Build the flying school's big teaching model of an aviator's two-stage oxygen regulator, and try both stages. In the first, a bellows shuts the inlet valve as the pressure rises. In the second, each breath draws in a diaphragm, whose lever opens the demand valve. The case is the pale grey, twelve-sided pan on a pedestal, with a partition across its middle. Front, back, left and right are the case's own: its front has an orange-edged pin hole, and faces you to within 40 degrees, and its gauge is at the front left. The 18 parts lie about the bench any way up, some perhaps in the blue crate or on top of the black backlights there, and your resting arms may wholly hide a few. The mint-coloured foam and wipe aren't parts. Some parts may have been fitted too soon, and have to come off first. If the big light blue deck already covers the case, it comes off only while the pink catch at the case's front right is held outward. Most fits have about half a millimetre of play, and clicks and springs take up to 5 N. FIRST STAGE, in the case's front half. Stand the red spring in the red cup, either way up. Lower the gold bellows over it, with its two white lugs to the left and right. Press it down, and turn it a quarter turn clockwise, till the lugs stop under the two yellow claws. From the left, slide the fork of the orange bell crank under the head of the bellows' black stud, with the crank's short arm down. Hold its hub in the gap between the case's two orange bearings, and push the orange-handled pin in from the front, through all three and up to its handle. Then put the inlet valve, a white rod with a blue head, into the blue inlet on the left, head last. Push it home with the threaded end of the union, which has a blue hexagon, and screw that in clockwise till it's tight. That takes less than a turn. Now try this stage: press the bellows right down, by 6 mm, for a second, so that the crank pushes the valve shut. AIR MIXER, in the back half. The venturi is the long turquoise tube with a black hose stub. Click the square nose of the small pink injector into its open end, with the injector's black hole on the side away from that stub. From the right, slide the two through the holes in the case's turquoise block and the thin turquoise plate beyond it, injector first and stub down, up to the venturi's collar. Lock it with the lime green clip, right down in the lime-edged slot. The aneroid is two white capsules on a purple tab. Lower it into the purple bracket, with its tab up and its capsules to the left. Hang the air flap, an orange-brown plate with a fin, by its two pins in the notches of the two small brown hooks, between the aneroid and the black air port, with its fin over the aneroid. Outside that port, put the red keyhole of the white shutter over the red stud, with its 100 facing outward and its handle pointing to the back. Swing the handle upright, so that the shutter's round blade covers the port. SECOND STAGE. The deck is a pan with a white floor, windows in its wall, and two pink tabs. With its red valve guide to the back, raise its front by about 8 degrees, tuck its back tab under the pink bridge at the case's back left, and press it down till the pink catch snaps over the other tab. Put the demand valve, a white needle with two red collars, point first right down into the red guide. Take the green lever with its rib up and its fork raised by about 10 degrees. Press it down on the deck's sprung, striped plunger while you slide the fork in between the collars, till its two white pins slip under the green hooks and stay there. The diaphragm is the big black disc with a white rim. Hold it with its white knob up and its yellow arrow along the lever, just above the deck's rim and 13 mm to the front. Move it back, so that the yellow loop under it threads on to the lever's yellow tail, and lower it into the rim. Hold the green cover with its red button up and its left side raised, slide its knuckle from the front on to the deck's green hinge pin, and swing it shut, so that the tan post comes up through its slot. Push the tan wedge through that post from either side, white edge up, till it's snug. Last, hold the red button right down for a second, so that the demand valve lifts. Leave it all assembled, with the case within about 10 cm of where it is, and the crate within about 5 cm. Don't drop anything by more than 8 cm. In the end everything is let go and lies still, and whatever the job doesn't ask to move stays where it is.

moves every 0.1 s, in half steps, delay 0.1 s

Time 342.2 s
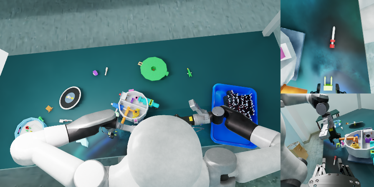C569 R527770309402515488494536593035e636714270 L455806308498600500484500401042e391712279

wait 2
L498514498
L498522498
L500524498
L500516498
